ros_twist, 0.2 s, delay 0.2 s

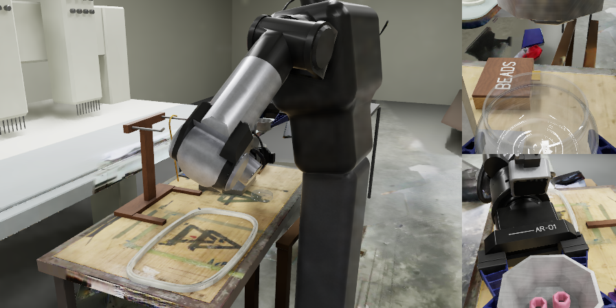R 212 -125 205, -6 98 -21, 100 6 -1, 58. L 209 -76 116, 27 -94 -21, -96 -28 0, 72. Camera -344 993 497, 49 -82 -30, -86 -52 0

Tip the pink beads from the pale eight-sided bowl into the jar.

right_twist: {linear: {x: -0.038, y: 0.037, z: -0.010}, angular: {x: -0.01, y: -0.02, z: -0.11}}
right_gripper: {position: 0.051}
left_twist: {linear: {x: 0.000, y: -0.001, z: 0.002}, angular: {x: 0.00, y: 0.00, z: 0.00}}
left_gripper: {position: 0.031}
